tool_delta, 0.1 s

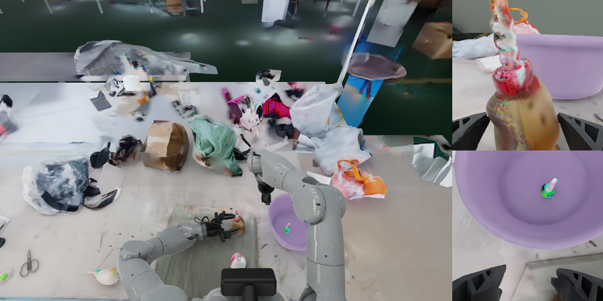R 189 961 566, 22 97 -7, -19 -3 -98, 44. L 51 1106 513, 96 10 27, 27 2 -96, 56. Camera 1174, 0 74 67, 100 0 0

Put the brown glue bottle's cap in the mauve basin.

R406529493495499503501 L500500500500500500459
